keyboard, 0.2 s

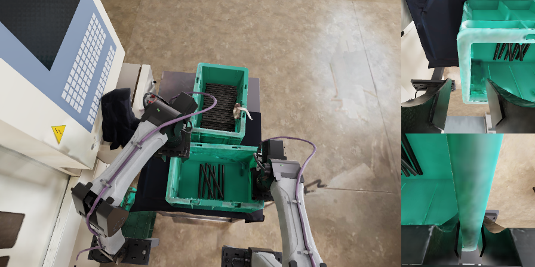R 201 791 106, 0 100 2, 100 1 -7, 19. L -81 726 226, 0 100 6, 100 1 -6, 55. Camera 906, 1 92 40, 100 -1 0

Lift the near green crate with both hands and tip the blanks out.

R> a1 x19 L> a2 f10 w8
